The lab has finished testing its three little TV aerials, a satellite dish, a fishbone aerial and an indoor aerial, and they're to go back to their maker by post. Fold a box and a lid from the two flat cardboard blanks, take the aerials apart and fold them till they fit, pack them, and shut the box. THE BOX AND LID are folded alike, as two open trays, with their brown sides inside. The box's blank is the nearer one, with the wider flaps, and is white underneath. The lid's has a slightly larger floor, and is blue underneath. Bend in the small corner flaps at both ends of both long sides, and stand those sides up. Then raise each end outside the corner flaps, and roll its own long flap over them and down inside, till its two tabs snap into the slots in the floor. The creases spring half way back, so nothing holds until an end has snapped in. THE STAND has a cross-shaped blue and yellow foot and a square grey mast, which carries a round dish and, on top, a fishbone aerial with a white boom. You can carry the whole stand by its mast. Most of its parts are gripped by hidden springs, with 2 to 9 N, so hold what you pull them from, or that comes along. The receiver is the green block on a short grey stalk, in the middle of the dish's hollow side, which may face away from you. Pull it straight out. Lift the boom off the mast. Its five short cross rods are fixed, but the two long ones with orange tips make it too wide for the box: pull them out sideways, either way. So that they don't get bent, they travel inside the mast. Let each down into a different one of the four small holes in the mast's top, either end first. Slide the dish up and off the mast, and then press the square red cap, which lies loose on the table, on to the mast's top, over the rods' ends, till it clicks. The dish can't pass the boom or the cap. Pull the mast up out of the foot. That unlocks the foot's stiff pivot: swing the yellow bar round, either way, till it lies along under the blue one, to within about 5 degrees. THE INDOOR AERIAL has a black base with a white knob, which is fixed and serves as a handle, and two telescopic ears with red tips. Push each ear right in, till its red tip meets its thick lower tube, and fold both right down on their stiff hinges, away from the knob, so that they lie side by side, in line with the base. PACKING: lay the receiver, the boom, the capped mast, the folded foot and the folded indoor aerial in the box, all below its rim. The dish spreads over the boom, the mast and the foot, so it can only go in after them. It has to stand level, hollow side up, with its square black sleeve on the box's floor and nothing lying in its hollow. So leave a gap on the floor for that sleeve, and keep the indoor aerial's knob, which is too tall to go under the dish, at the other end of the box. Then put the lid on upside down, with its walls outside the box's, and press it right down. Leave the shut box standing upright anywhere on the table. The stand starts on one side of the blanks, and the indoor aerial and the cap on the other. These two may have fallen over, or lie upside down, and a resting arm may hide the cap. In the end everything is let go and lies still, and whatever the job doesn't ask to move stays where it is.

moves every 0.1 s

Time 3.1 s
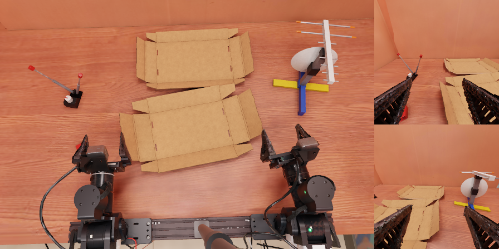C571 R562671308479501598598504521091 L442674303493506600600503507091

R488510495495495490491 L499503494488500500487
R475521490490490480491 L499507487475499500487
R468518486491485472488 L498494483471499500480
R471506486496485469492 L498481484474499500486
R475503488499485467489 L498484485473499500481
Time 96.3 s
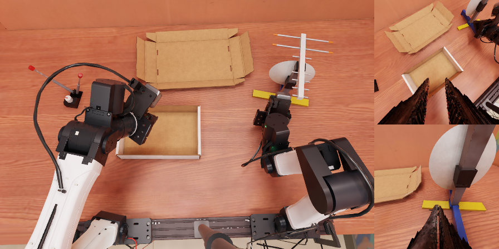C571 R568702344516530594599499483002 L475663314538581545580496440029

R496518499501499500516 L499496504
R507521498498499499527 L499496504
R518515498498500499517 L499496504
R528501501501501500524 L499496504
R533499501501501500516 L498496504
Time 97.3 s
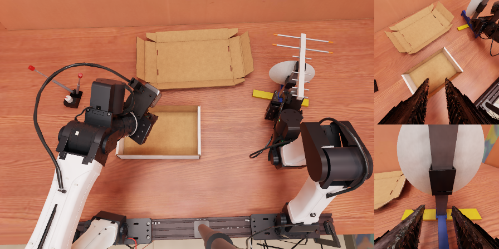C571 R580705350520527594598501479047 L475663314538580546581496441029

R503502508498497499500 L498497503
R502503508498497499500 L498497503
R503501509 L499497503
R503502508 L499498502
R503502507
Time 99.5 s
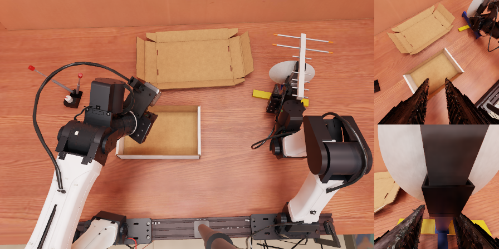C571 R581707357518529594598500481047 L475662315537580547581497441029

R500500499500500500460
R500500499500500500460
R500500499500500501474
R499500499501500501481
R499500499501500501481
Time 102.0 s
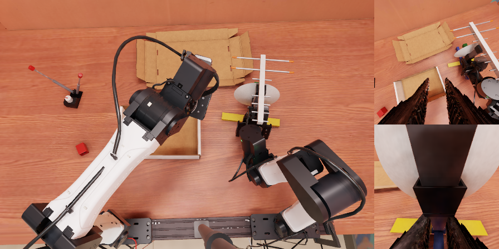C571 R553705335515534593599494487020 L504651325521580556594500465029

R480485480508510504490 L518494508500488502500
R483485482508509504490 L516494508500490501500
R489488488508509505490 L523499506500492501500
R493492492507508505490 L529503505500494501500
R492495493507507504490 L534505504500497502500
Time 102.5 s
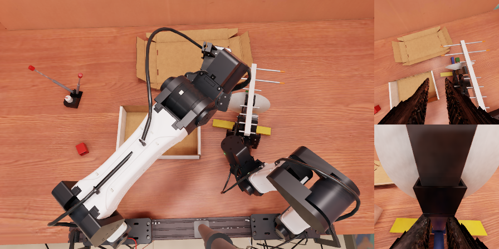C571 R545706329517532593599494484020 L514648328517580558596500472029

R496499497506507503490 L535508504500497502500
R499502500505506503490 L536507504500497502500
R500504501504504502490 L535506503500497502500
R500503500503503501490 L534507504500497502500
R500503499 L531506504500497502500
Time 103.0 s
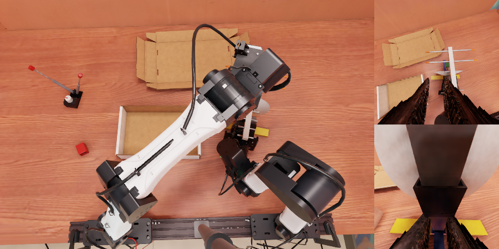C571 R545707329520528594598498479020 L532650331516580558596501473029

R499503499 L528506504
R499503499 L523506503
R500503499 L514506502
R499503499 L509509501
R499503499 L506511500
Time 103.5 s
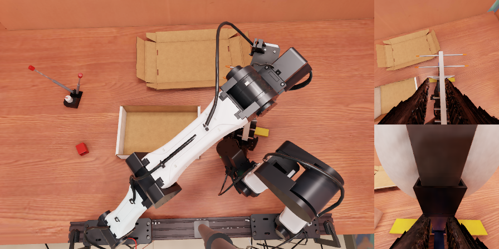C571 R545707328521528594598498479020 L540651332515580558597500474029

R499503499 L506514499
R499503499 L506515499
R499503499 L505516499
R500503500 L504520499499500504500
R499503500 L504522499499500505500
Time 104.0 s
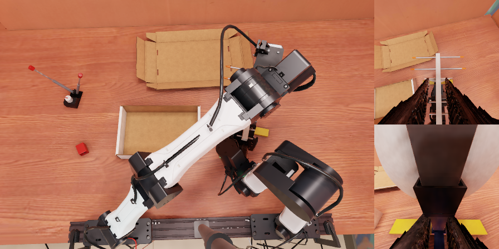C571 R545707328522527594598498478020 L543653333517579559597499474029

R499503499 L502521497498500505500
R499503500 L501514497499499504500
R499503500 L499513497499499504500
R499503500 L499512498499499504500
R499503499 L498512497499500505500
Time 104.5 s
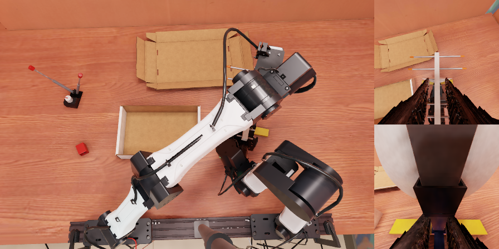C571 R545707328522527594598498478020 L544654333517579559597499474029

R499503499 L498512497499500505500
R499503500 L498512497499500505500
R499503500 L498512497498500505500
R499503499 L498512497498500505500
R499503499 L499511497499500504500
R499503499 L500509498499500503500
R499502499 L499509498499500504500
R499503499 L499509497499500504500
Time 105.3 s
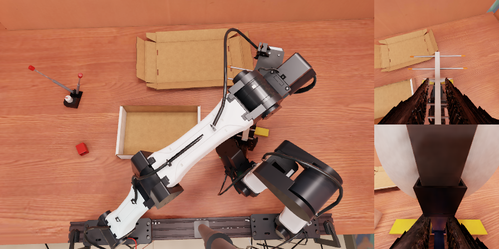C571 R545707328522527594598498478020 L544655333516579559597499475029

R499502500 L499509497499500504500
R499502500 L499509497499500504500
R499502500 L499509498499500504500
R499502500 L499509498499500504500
R499502500 L499508498499500503500
R499502500 L499506498
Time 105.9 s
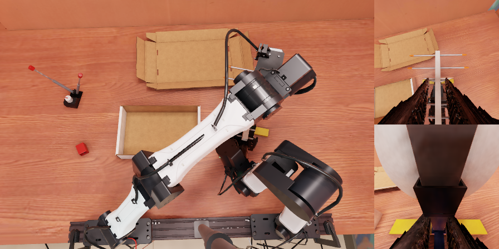C571 R545707329522527594597498478020 L544656333515580559597500474029

R499502499 L499506498
R499502499 L499506498
R499502499 L499506498
R499502499 L499506498
R499502499 L499506498
R499502499 L499506498
R499502500 L499506498
R499502500 L498506499
R499502500 L498506499
R499502500 L498506499
R499502500 L498511497500499501500
R499502500 L498517496
R499502500 L495517492501499500500
R499502500 L493503491502499497500
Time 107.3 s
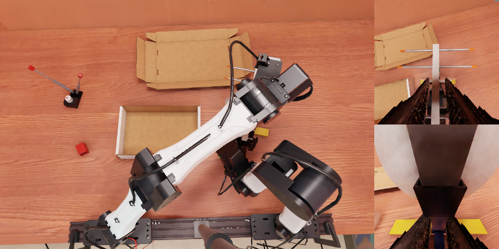C571 R545707329522527594597498477020 L545666332514581557597502474029

R499502500 L491492491503499496500
R499502500 L492487494503499497500
R499502500 L493491494503499498500
R499502500 L495496494502499498500
R499502500 L494499493502499498500
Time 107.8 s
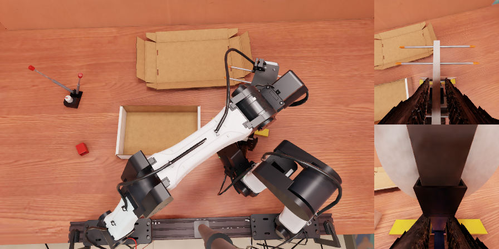C571 R545707329522527594597498477020 L544667331515579559597500475029

R499502500 L494498494502499497500
R499502500 L494494494502499498500
R499502500 L494491495
R499502500 L495490496
R499502500 L495490496
R499502500 L495490496
R499502500 L495490496
R499502500 L495490496
R499502500 L495490496
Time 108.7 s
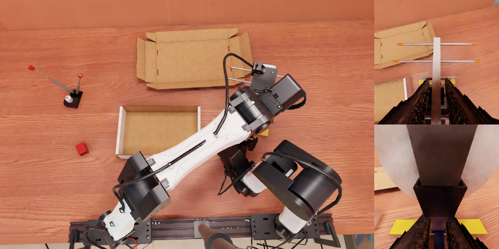C571 R545707329522527594597498477020 L544669330516579560597499475029

R499502500 L495490496
R499502500 L496491497
R499502500 L497494499
R499502500 L497498499
R499502500 L498499499
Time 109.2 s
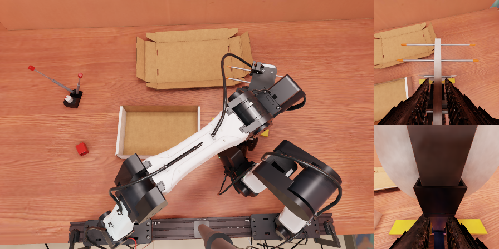C571 R545707329522527594597498477020 L543667330516578560597499476029

R499502500 L498498500
R499502500 L498497500
R499502500 L499497500
R499502500 L499497500
R499502500 L498497500
R499502500 L498497500
R499502500 L498497500
R499502500 L498497500
R499502500 L499497500
R499502500 L499497500
R499502500 L499498500
R499502500 L499498500
R499502500 L499498500
R499502500 L499499498
R499502500 L498500496499500499500
R499502500 L499500496
R499502500 L500500497
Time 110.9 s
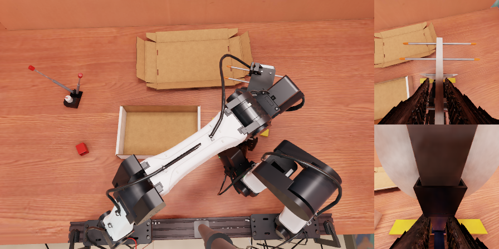C571 R545707329522527594597498477020 L542666329516578560597499476029

R499502500 L502499500
R499502500 L502499502501500500500
R499502500 L502499502
R499502500 L502499502
R499502500 L503499502500500500472
R499502500 L503499502500500500472
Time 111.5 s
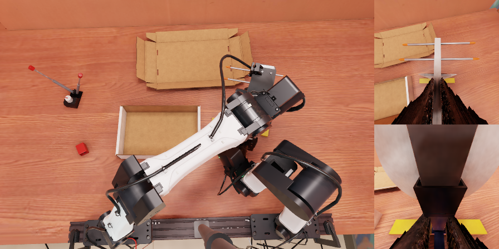C571 R545707329522527594597498477020 L543666329517578561597498476013

R500502499 L501500503500500500488
R500502499 L501500503500500500488
R500502499 L501500503500500500488
L501500503
L501500503
L501500503
L501500503
L501500503
L501500502
L501500502
L502501501
L502500501
L502501501
L502501502
L501501502
L502501501
L502501501
L502501501
L501501502
L501501502
L502501501
L502501501
L502501501
L502501501
L502501501
L501502501
L501502502
L501502501
L502502501500500500514
L502502501
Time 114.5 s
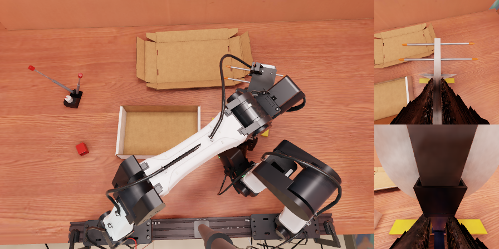C571 R545707329523527594597498477020 L543665329517577561597498476020

L501502501500500500496
L501503501500500501486
L501503501500500501493
L501503501
L500504501
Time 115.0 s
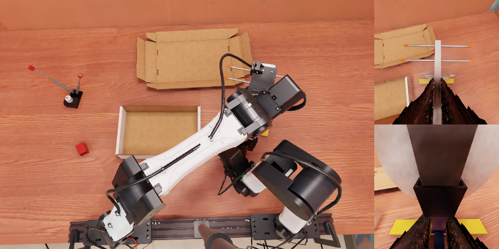C571 R545707329523527594597499477020 L543665329517577561597497476012

L500505501
L500505501499500501511
L500505501499500501511
L500505501499500501506
L500505501
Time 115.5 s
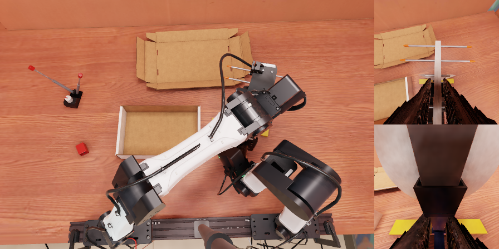C571 R545707329523527594597499477020 L543665329517577561597497476022

L500506501
L501505500
L501508499
L501509499
L501512498
L500513498
L499514498
L497514498
L498511498
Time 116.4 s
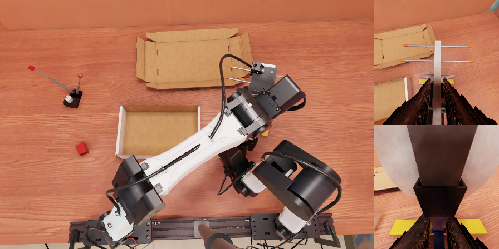C571 R545707328523527594597499477020 L543665329518577562597497476023

L498511498
L498510498
L498511498
L498511498
L498511498
L498511498
L498511498
L498511498
L498508498
L499504499
hold
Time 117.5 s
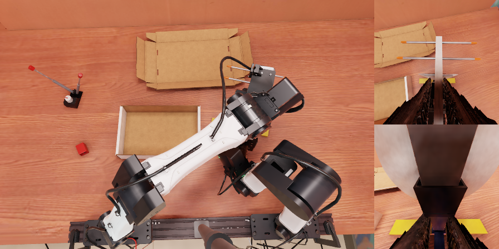C571 R545707328523527594597499477020 L543668329516578561597498476023

hold
hold
hold
hold
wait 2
L500499500500500500478
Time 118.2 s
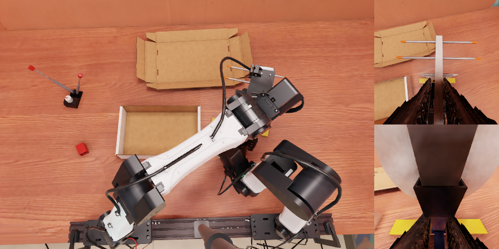C571 R545707329523527594597499477020 L543668329517578561597498476018

L500498500500500500478
L499499500501500500488
L499499500501500500488
L498499500500500500488
L498499500
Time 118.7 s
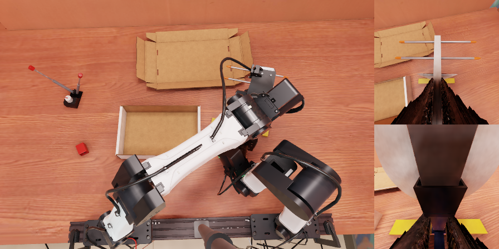C571 R545707329523527594597499477020 L543668329517578561597498476013

L498499501
L498499500
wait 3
L498499500
hold
hold
R500505500 L499491500
R500507500 L499484499
R500509499 L501477500
R501509499 L503477501
R501510499497499498490 L504473502503500497490
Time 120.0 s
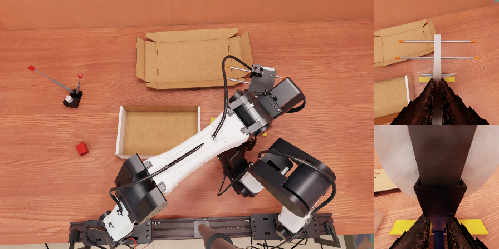C571 R544706329522525594597500477020 L543668328515579559597500476014

R502511499497499498490 L503470502503500496490
R502512498497499498490 L503467503503500496490
R502513498496499498490 L503464503504500495490
R503514498496499498490 L504461503505500494490
R503514498496499498490 L503458503506500494490
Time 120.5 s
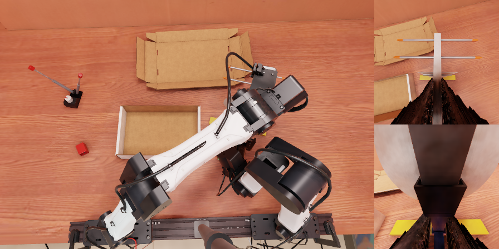C571 R543706329522523595597501477020 L543668328512581557597502476014

R503515498495499498490 L503457503506500493490
R503515497495499498490 L503457504506500493490
R503515497495499498490 L503458504507500492490
R503515497494499498490 L503457504507500492490
R503515497494499498490 L502459503507500492490
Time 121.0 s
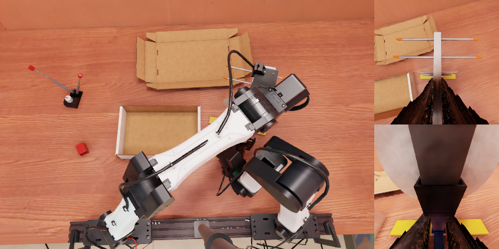C571 R543706329522522595597502477020 L543668328511582556597503475014

R503515497494499498490 L502458504507499492490
R504515497494498498490 L502458503507499492490
R504515497494498498490 L502458504507499492490
R503515497494498498490 L502458504508499491490
R504515496493498497490 L503454505509499489490
R505515496492498497490 L502452505510499488490
